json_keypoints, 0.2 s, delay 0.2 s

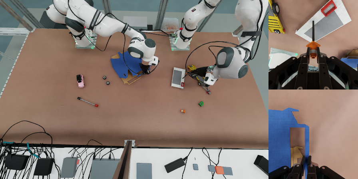R 385 114 74, 3 -1 -100, 82 57 2, 9. L 418 495 155, -43 -28 -86, 54 -84 0, 19. Camera 839 28 932, -32 0 -95, -2 100 1
{"right": {"points": [382.0, 114.8, 194.3, 373.3, 105.9, 74.0, 397.5, 122.5, 74.6]}, "left": {"points": [469.5, 527.5, 257.9, 428.6, 478.0, 154.7, 407.6, 511.1, 154.6]}}

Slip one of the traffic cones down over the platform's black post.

{"right": {"points": [315.8, 132.1, 199.7, 311.1, 121.8, 79.8, 322.0, 138.7, 79.6]}, "left": {"points": [468.7, 527.0, 260.4, 423.3, 486.3, 156.5, 412.7, 503.3, 156.4]}}
